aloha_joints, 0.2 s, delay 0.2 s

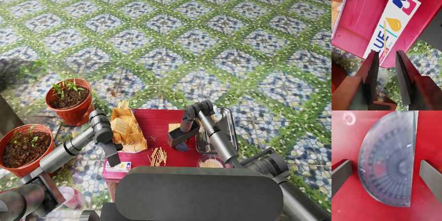R joints 154 -108 -110 -28 11 84 -7, 573 -24 15, 14 9 -99, 54 -84 0, 69. L joints -120 -77 142 -110 -34 116 -2, 435 278 94, 0 1 -100, -87 -49 -1, 16. Camera -37 25 987, 65 2 -76, 3 -100 0
[-2.089, -1.352, 2.480, -1.925, -0.591, 2.030, -0.028, 0.19, 2.689, -1.889, -1.916, -0.494, 0.195, 1.465, -0.130, 0.86]

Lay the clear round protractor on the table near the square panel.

[-2.082, -1.349, 2.480, -1.925, -0.590, 2.026, -0.026, 0.19, 2.700, -1.883, -1.909, -0.584, 0.196, 1.563, -0.120, 0.85]
